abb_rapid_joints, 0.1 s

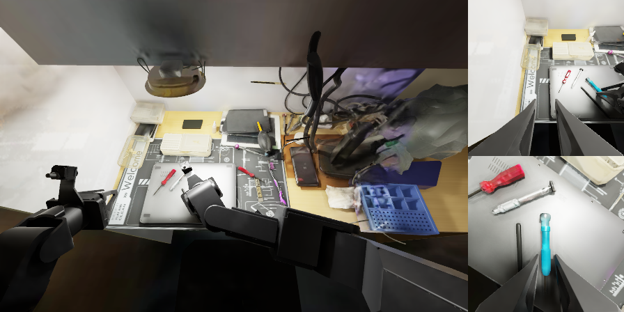R joints -19 -2 76 -86 -15 -42 72, 395 130 34, 32 20 -93, 56 -83 1, 26. L joints -39 -34 11 131 33 14 -45, 353 336 172, 72 -1 -70, -1 -100 0, 30. Torso joints 40. Base. Camera 219 26 594, 50 0 -87, 0 -100 1
T_ROB_R: MoveAbsJ [-19.1,-1.9,75.9,-86.2,-14.7,-42.2,72.3], vmax, fine, tool0;
T_ROB_R: g_MoveTo 26.2;
T_ROB_L: MoveAbsJ [-39.4,-34.3,10.8,131.2,32.9,14.3,-45.0], vmax, fine, tool0;
T_ROB_L: g_MoveTo 29.6;
Set_torso [40.0];
Set_base [0.0,0.0,0.0];

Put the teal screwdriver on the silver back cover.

T_ROB_R: MoveAbsJ [-19.2,-1.9,75.9,-86.4,-14.6,-42.2,72.4], vmax, fine, tool0;
T_ROB_R: g_MoveTo 27.5;
